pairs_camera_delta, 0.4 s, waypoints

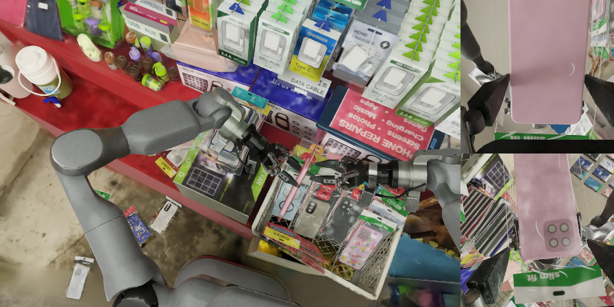R 217 45 826, -92 -2 39, -37 38 -85, 88. L 185 66 845, 78 63 -5, 36 -37 86, 82. Camera 1392, 0 -32 -95

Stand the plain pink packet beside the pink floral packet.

R: position x=-19 y=-3 z=+5 rotation rx=+0.1 ry=-0.2 rz=-0.2 grip=+1 | L: position x=+0 y=+0 z=+0 rotation rx=+0.0 ry=-0.1 rz=+0.0 grip=-42
